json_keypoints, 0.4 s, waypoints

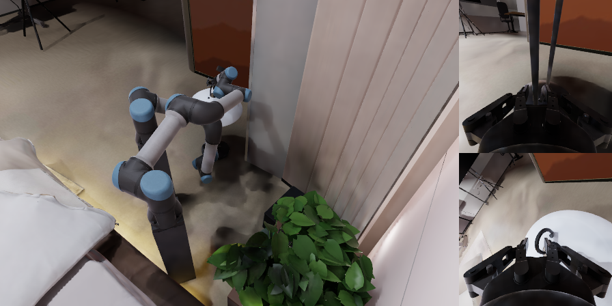R 466 637 564, -26 68 -68, 83 -20 -52, 37. L 436 605 73, 21 89 -41, 97 -23 0, 36. Camera 45 -1008 1660, 22 66 -72, 95 -32 0
{"right": {"points": [497.8, 554.6, 645.6, 442.7, 642.2, 578.5, 489.9, 630.8, 548.9]}, "left": {"points": [411.0, 498.1, 122.7, 462.9, 598.4, 73.2, 408.4, 611.0, 73.3]}}

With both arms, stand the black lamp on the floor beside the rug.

{"right": {"points": [496.5, 555.2, 640.8, 445.9, 641.6, 570.8, 484.1, 632.4, 546.9]}, "left": {"points": [409.9, 499.6, 120.4, 456.8, 601.0, 71.0, 412.3, 611.3, 71.0]}}
